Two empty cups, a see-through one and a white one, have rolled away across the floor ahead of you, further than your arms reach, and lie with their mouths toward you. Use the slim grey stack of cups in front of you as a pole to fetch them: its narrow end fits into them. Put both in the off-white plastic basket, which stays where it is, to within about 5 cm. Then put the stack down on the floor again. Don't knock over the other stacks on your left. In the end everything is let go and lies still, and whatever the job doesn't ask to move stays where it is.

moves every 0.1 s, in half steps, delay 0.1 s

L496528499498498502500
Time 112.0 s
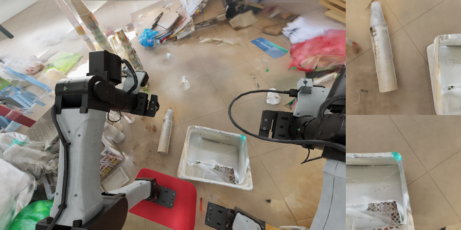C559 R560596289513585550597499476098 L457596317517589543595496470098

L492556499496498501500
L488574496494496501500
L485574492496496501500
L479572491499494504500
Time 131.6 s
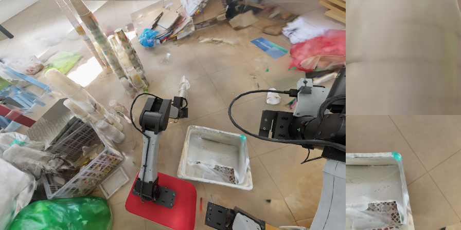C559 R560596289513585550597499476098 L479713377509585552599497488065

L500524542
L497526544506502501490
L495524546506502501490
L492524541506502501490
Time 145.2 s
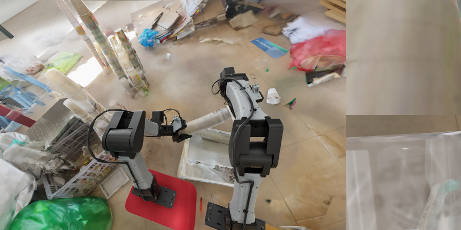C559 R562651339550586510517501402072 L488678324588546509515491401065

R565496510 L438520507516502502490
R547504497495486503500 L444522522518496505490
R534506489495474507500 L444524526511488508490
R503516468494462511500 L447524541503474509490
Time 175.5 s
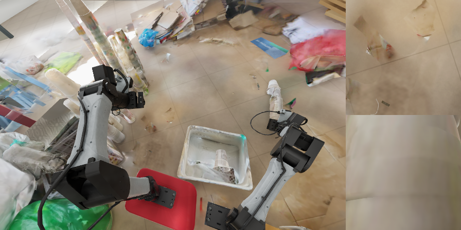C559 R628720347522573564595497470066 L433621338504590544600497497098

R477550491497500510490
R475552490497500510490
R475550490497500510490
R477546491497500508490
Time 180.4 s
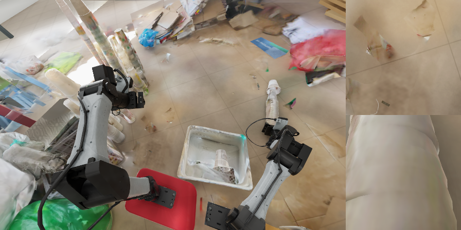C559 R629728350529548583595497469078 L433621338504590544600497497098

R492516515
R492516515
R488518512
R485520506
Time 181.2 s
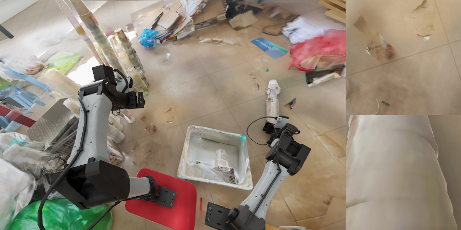C559 R630728352528547583595497469078 L433621338504590544600497497098

R486518502
R492512499
hold
hold
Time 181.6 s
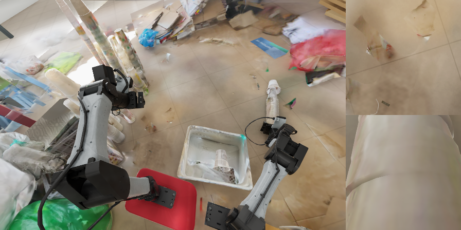C559 R628731352527549583595498470078 L433621338504590544600497497098

hold
R502498500500502500460
R502498500500502500460
R500498500500500500460
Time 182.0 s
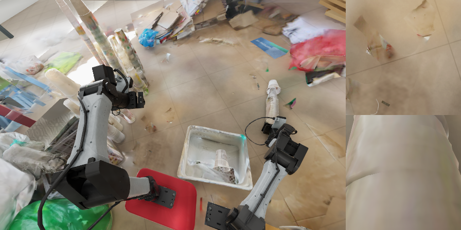C559 R628731352528549583595498469066 L433621338504590544600497497098

R500498500500500500460
R500498500500500500460
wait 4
R501498504
R503494507
R504490513498498502490
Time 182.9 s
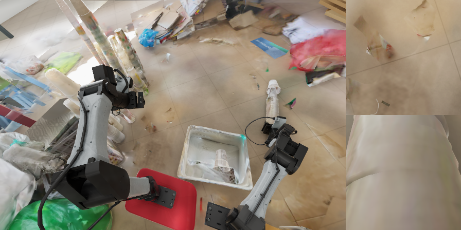C559 R628731352528549583595498469066 L433621338504590544600497497098

R508488517
R507484521
R507484521498500500490
R506486517
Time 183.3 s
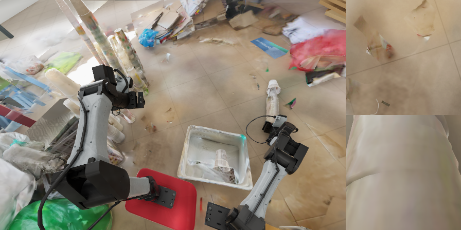C559 R629730354527551582595499470065 L433621338504590544600497497098

R505486519
R507486519500498498490
R507486519
R508486517500498498490
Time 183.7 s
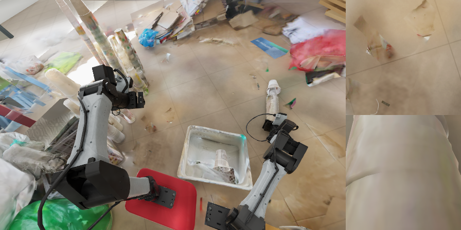C559 R629729356526553581595499470065 L433621338504590544600497497098

R510486518
R508486515
R506490511
R505490509
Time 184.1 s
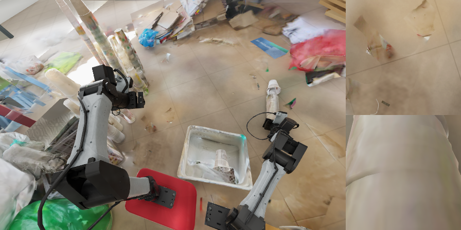C559 R630728357526554580595500470065 L433621338504590544600497497098

R505490509
R505490509
R505490509
R505490509
R505490507
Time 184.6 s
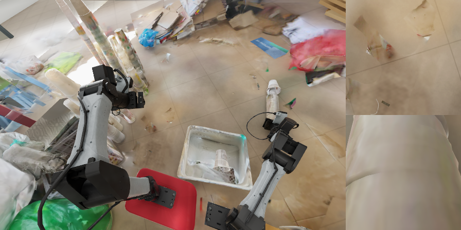C559 R630728358526553580595499469065 L433621338504590544600497497098

R503488507
R503490505
R503490505
R503490505
R503492505
R502494502
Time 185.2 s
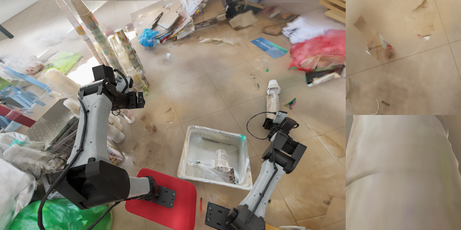C559 R630728358527553581595499469065 L433621338504590544600497497098

R502494502
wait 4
R502496502
R503496507
R504494511500500502490
R506494513
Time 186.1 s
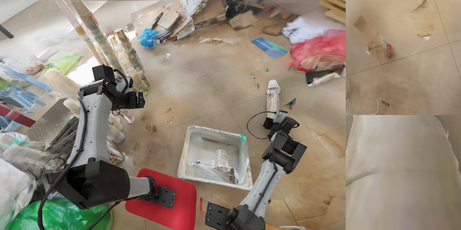C559 R631726359527553581595498470065 L433621338504590544600497497098

R502502512
R500506512498500502490
R500506512
R502504512
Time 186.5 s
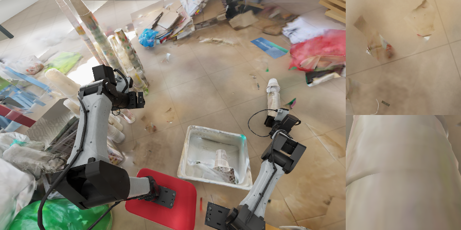C559 R632725362526554580595499470065 L433621338504590544600497497098

R504506511498502502490
R506506511
R504506511
R503506509498504500490
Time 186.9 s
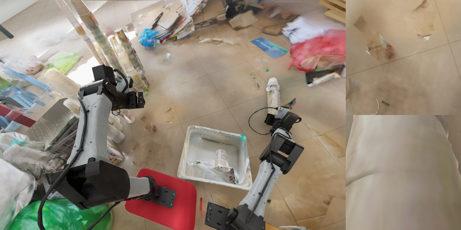C559 R633724364525554580596499470065 L433621338504590544600497497098

R501508504
R502508500
R500510498
R501510496
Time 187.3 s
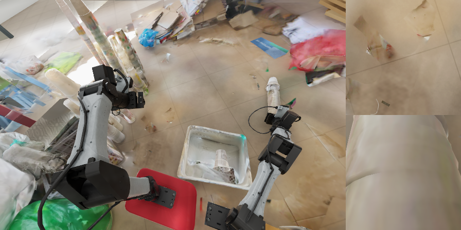C559 R633724365526555580595499470065 L433621338504590544600497497098

R501510496
R501510496
R501510496
R500508498
R500506498
hold
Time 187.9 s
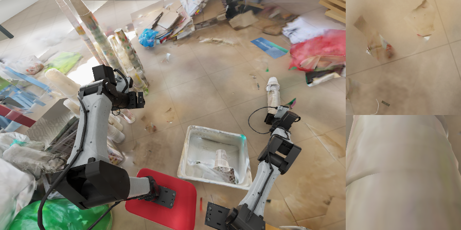C559 R633725364527555579595498469065 L433621338504590544600497497098

hold
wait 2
R496508497498500502490
R495516495
R493522493
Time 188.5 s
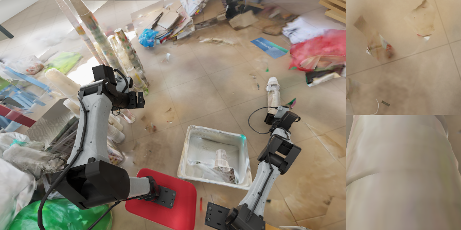C559 R633725364527555579595499469065 L433621338504590544600497497098

R491524493
R493520495
R492518497502500500490
R492520497
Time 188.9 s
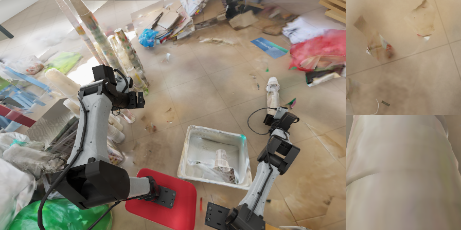C559 R633727364527555579595499469065 L433621338504590544600497497098

R492520497504500501490
R492518497
R492518497504498501490
R492514497504498501490
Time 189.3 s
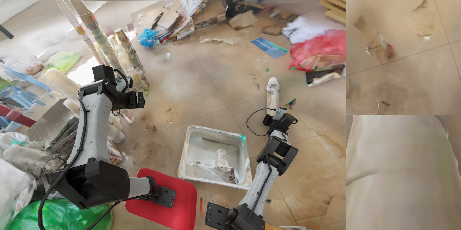C559 R633729364528553580595498468065 L433621338504590544600497497098

R492514499
R492510499504498501490
R492508499
R492508499
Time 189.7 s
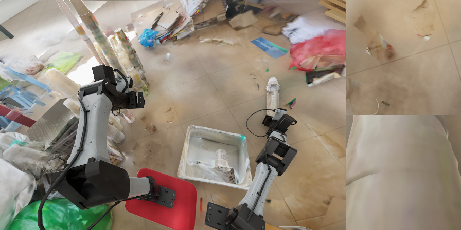C559 R633729364529550582595498468065 L433621338504590544600497497098

R490512497
R490512497
R490512497
R490510497
R492510497
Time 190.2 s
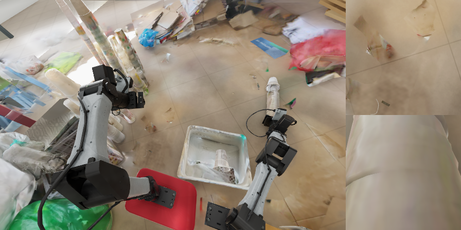C559 R632729364528550582595498468065 L433621338504590544600497497098

R494508497
hold
hold
hold
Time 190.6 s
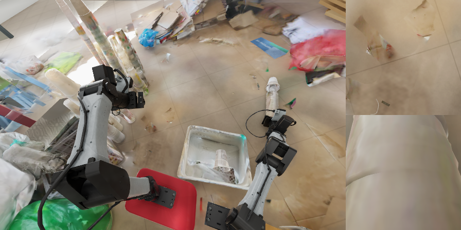C559 R632730364527550582595499469065 L433621338504590544600497497098

hold
R498502498498500500514
R498502498498500500513
R500502498498500500511
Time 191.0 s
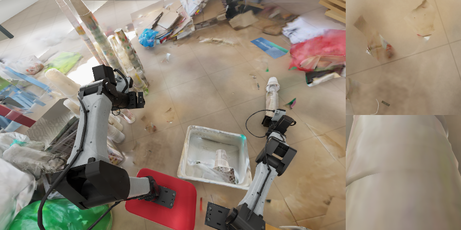C559 R631731364527550582595499469077 L433621338504590544600497497098

R504496501
R502496500
R504496501
R502496498
R501496496
R499498492
R498500488
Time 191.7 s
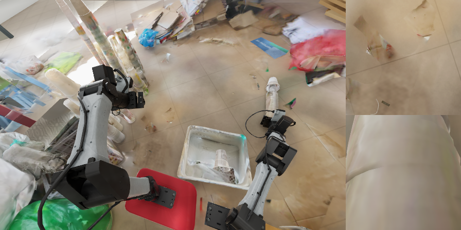C559 R631731363527550582595499469077 L433621338504590544600497497098

R498500486
R498500484
R507482491
R507482491505502497500
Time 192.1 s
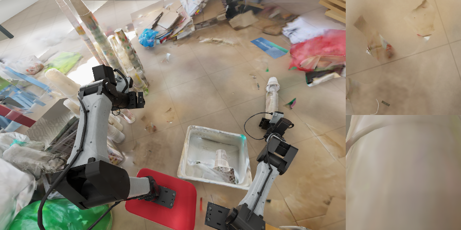C559 R629733361527552581595499470077 L433621338504590544600497497098

R507482495
R508482499
R510480501
R512480502
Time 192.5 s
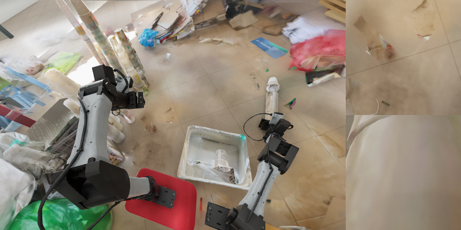C559 R628733360527550582595499470077 L433621338504590544600497497098

R512480502
R512480502
R512480504
R512482504
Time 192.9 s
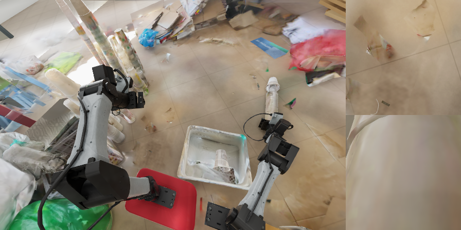C559 R628733360527551582595499470077 L433621338504590544600497497098

R512482504
R510484503
R508488501
R506494499
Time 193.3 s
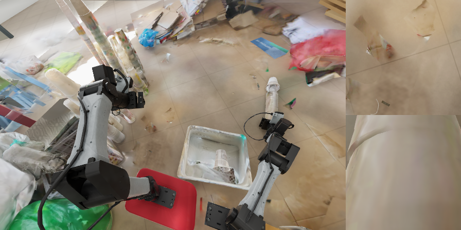C559 R629731361527550582595498469077 L433621338504590544600497497098

hold
hold
hold
hold
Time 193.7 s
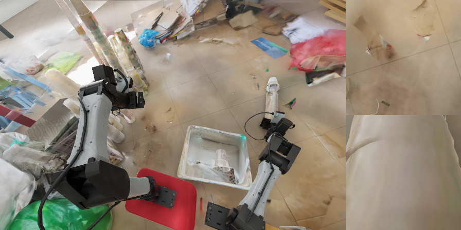C559 R629731360528549582595498469077 L433621338504590544600497497098

R498504500
R498504500
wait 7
R498502500498500500460
R498502500498500500460
R498502500498500500460
R500502500500500500460
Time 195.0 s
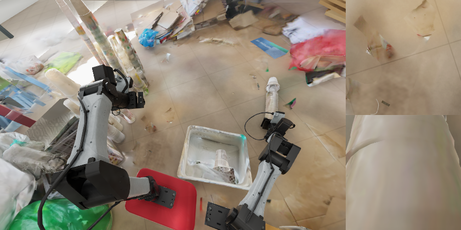C559 R629731360528549582595498469065 L433621338504590544600497497098

R498502500500500500460
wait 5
R500500500498500502490
R500498500
R502494502496500501490
R501492504493500503490
R503486505493500503490
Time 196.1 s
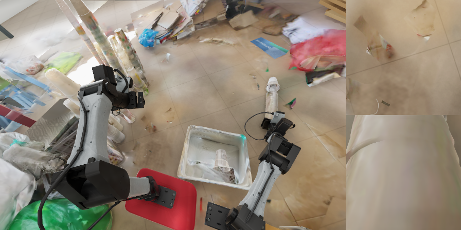C559 R629730360527550582595499469065 L433621338504590544600497497098

R505486505493500503490
R506486503494500501490
R505486505
R505486505494500499490
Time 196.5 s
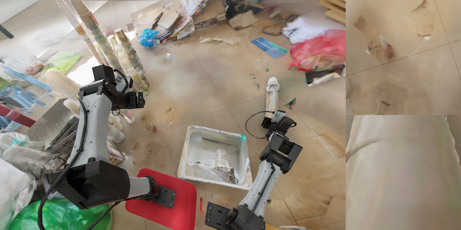C559 R629729361526553581595500469065 L433621338504590544600497497098

R506486503
R508486503494500499490
R506490503492500499490
R506490503492500501490
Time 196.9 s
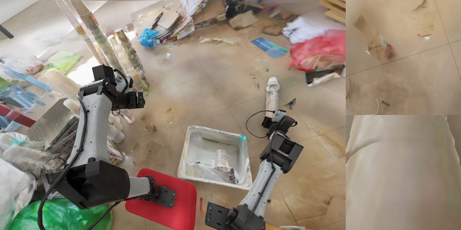C559 R630728361525555580595500469065 L433621338504590544600497497098

R506492503492500499490
R504494503492500499490
R504496503492500501490
R504496503492500499490
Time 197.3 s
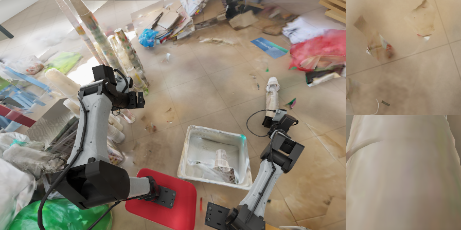C559 R630728361524557578595501470065 L433621338504590544600497497098

R500500500500500500490
R500500500
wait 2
R500500500
R500498502498500502490
R502494502
R503490505
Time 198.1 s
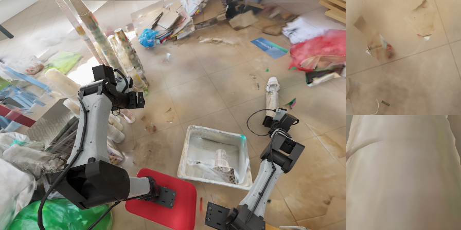C559 R630728361524558578595501470065 L433621338504590544600497497098

R503486507496500501490
R505484509
R505480509496500499490
R504480511
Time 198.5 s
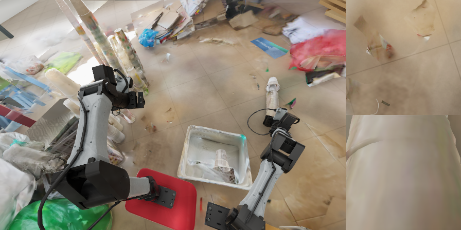C559 R630727361523560577595502470065 L433621338504590544600497497098

R506480511496502497490
R506480511
R506480513
R506480511
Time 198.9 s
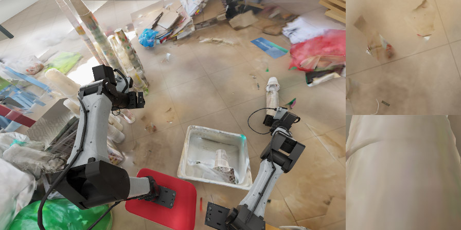C559 R630726361523561576595502470065 L433621338504590544600497497098

R506480511
R507480509
R507480509
R507480509
R507480509
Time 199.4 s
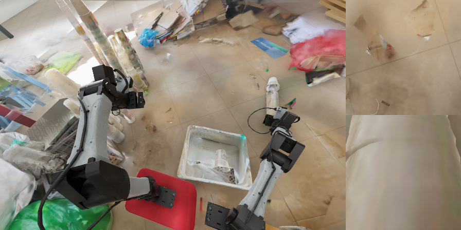C559 R630726361523561575595502470065 L433621338504590544600497497098

R509482509
R507484509
R507486507
R507486505
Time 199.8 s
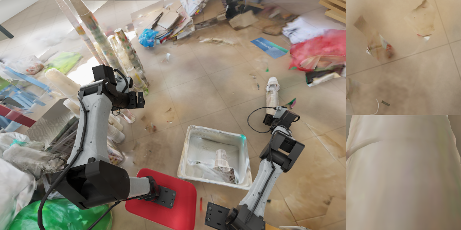C559 R630726362524562575595501469065 L433621338504590544600497497098

R507488505
R507488505
R507488505
R503490505
R501492504
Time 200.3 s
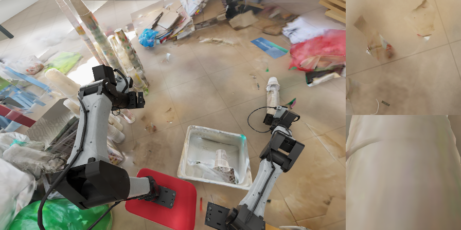C559 R631725362525562574595500468065 L433621338504590544600497497098

R502492502
R502494502
R499494504
R499494504
R499494504
R499494504
R497494504
R499494504
R499496504
R500496502
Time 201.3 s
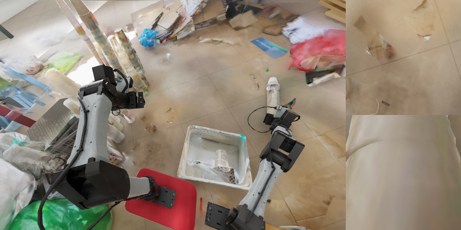C559 R631725362525562575595500469065 L433621338504590544600497497098

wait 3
R500498500498500500490
R500498502
R500494502496500501490
R502492502
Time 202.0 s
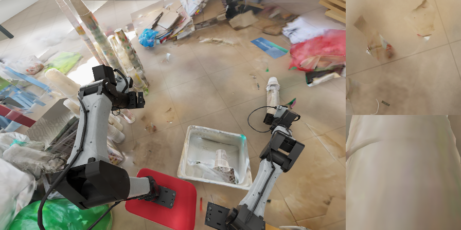C559 R631724363524562575595500469065 L433621338504590544600497497098

R503490505496500499490
R503488505496500499490
R503490505494502499490
R501492504494502499490
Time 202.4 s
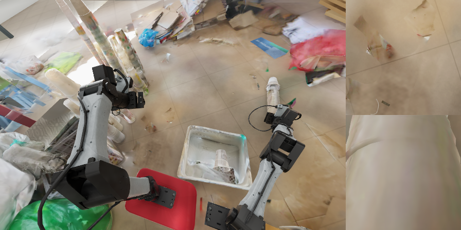C559 R631723363523564573595501469065 L433621338504590544600497497098

R501492506
R499494504494502497490
R499496504492502499490
R499494504492502497490
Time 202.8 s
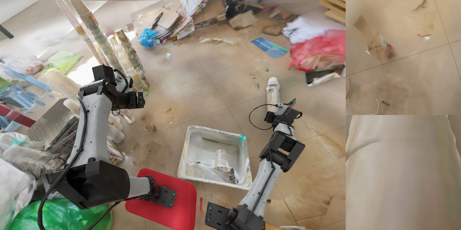C559 R630722363522566572595502469065 L433621338504590544600497497098

R503490507497502495490
R500500500494502497490
R500500500492502499490
R502496502492504497490
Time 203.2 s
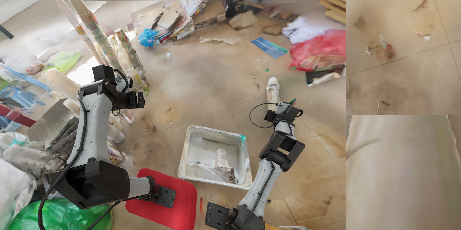C559 R631720364522567571595502469065 L433621338504590544600497497098

R502496502494504497490
R496508497492502499490
R498508498494502499490
R502506500
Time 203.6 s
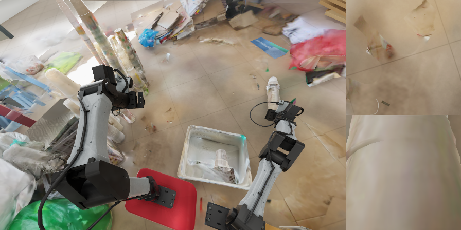C559 R631717365522567571595501469065 L433621338504590544600497497098

R499514496
R497518493494502497490
R495520493494502499490
R495520493
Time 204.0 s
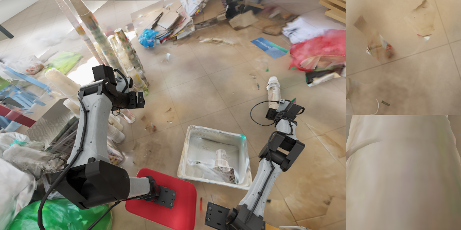C559 R632717365523567570595500469065 L433621338504590544600497497098

R495518495
R497518493
R497516495
R497514495
